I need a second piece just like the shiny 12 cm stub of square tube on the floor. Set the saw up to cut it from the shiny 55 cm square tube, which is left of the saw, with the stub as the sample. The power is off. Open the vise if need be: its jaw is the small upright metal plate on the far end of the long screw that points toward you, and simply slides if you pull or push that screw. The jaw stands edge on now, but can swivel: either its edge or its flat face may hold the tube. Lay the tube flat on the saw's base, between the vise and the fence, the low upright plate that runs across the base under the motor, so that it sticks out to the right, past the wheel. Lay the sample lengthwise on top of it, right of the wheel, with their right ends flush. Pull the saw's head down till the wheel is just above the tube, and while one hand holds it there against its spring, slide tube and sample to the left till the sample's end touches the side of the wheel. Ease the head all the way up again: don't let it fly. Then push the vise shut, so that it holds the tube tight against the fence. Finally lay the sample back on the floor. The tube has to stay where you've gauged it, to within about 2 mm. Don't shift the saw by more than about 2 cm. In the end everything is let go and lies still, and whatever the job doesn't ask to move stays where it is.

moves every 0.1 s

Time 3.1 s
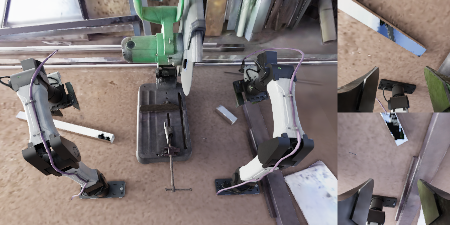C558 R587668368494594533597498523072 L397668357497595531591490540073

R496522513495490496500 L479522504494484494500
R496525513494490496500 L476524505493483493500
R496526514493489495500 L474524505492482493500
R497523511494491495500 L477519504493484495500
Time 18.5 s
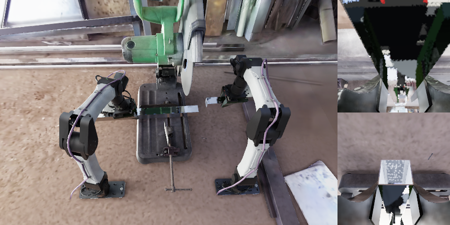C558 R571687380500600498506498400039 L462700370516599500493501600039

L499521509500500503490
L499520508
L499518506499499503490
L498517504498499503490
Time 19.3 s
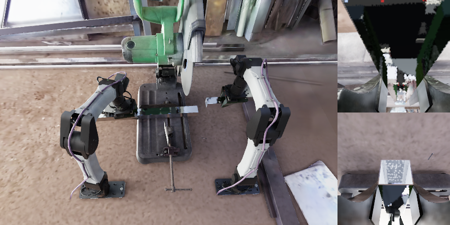C558 R571687380500600498506498400039 L463702371516599502493499600051

L498512502498500502522
L495512500497500504500
L494511499497500504500
L494508499498500504500
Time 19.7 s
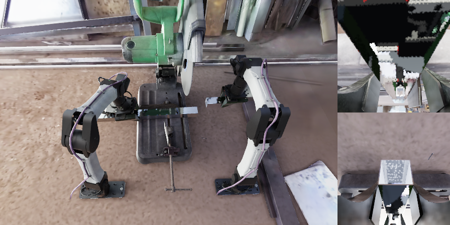C558 R571687380500600498506498400039 L463704372517599501493500600063

L495504499499500504500
L491501499500500503500
L487500499
L475500498
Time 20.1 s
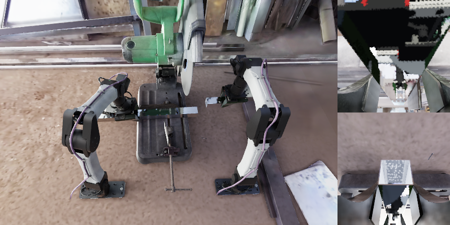C558 R571687380500600498506498400039 L462705372516599501493500600063

L465499497
L455498495
L454498491
L463498489499503502500
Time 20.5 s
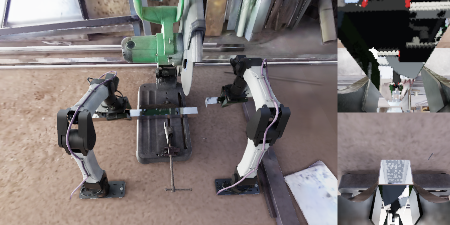C558 R571687380500600498506498400039 L451706374516599501490501599063

L471497489500504502500
L483496489500504502500
L490496488500504501500
L493496488500503501500
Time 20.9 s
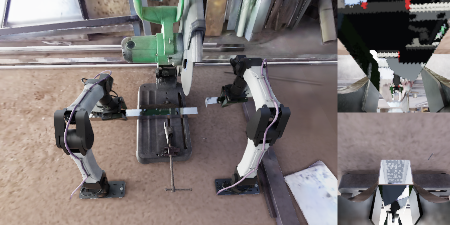C558 R571687380500600498506498400039 L447706374515599501491501600063

L494496488
L494495489
L494495489
L495495491500502501460
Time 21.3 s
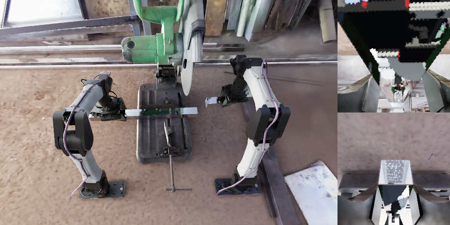C558 R571687380500600498506498400039 L446706372515599501492501600063

L497496493500501501460
L499499495499501500460
L499499498500500500462
L499499499500500500462
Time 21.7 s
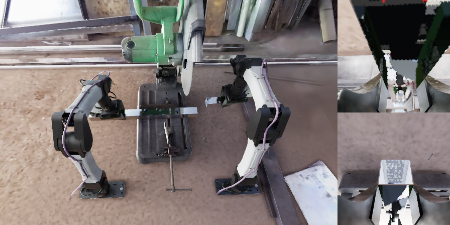C558 R571687380500600498506498400039 L445705371514599501493500600040

L499499499500500500462
R498501500 L501498500
R496501500 L502496500
R491502499 L508494501
R486502499 L514492501
R481503498 L523492503500498500490
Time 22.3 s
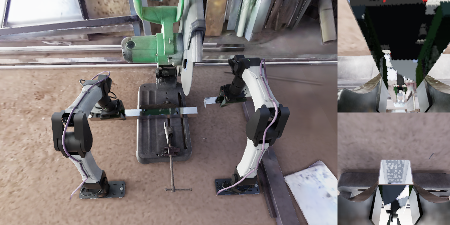C558 R569687381500600499508499400039 L445705371513599500493501600039

R479504498 L532491505
R480505498499503499490 L540491508500497498490
R480506498499504499490 L544492511500497497490
R481507497498504499490 L540493513501497496490
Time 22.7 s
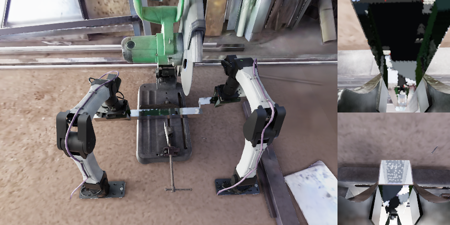C558 R562687380500600500509500400039 L453704370509600500494501600039

R481508497498504499490 L536495515500496495490
R483509497498504499490 L529497515500496494490
R484509498498504499490 L525497516501496494490
R488508498498504499490 L522498515501496494490
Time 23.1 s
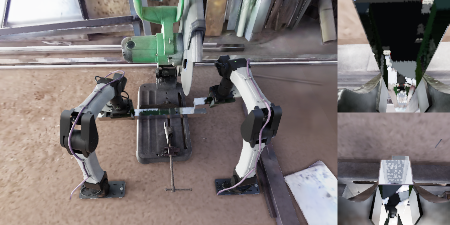C558 R556688380500600500509500400039 L457704371508600499494501600039

R490509498498504499490 L520498515501497494490
R491508498498504499490 L519498516501497494490
R491507498498503499490 L519498516501497494490
R492507497498503499490 L519498516502497494490
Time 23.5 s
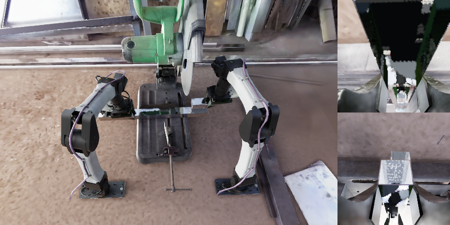C558 R553688380500600500508500400039 L457704371508600499494502600039

R493507497498503499490 L518499516502497494490
R494506498499503499490 L518499516502497494490
R496506498498503499490 L518499516502497494490
R498506498498503499490 L518499516502497494490
